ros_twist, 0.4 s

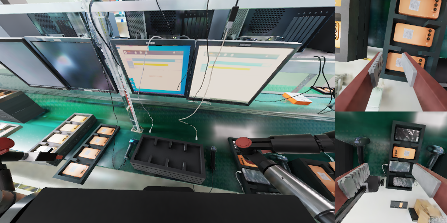R 334 -529 310, 24 -1 -97, -2 -100 1, 69. L 339 739 149, 35 1 -94, 3 -100 0, 30. Base. Head 0 41. Camera 108 -3 789, 73 2 -68, 3 -100 -1

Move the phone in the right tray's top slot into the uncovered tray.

right_twist: {linear: {x: 0.000, y: 0.000, z: 0.000}, angular: {x: 0.00, y: 0.00, z: 0.00}}
right_gripper: {position: 0.070}
left_twist: {linear: {x: 0.000, y: 0.000, z: 0.000}, angular: {x: 0.00, y: 0.00, z: 0.00}}
left_gripper: {position: 0.030}
cmd_vel: {linear: {x: 0.021, y: -0.045}, angular: {z: 0.098}}
head: {pan: 0.00, tilt: 0.00}
